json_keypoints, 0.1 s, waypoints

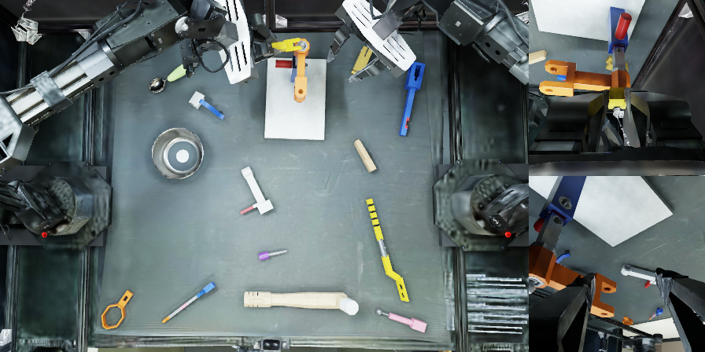R 259 -138 189, -19 39 -90, -70 -70 -15, 46. L 287 -8 215, 15 -58 -80, 98 19 4, 13. Camera 1 -7 855, 8 2 -100, 0 -100 -2
{"right": {"points": [282.1, -184.4, 296.9, 282.2, -115.0, 193.5, 235.8, -161.1, 183.7]}, "left": {"points": [269.8, 61.3, 311.5, 303.6, -4.9, 215.9, 271.3, -11.2, 214.5]}}

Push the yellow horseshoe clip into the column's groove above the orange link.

{"right": {"points": [281.4, -183.3, 297.2, 282.0, -114.1, 193.5, 235.2, -161.5, 183.6]}, "left": {"points": [274.4, 61.7, 304.0, 301.7, -5.5, 207.9, 282.1, -9.2, 207.0]}}
